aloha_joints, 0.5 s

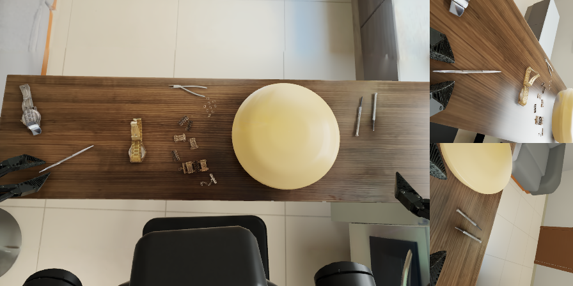R joints 22 -23 -72 -152 6 75 97, 265 -445 136, 77 30 -57, 36 -93 0, 95. L joints 37 36 52 -122 17 19 -88, 276 374 11, 36 -72 -60, -89 -45 -1, 28. Camera 160 -19 840, 20 -2 -98, -2 -100 2
[0.653, 0.623, 0.902, -2.132, 0.291, 0.335, -1.541, 0.29, 0.385, -0.403, -1.248, -2.653, 0.101, 1.313, 1.685, 1.00]

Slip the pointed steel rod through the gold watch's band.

[0.699, 0.655, 0.893, -2.116, 0.328, 0.310, -1.488, 0.27, 0.385, -0.403, -1.248, -2.653, 0.101, 1.313, 1.685, 1.00]
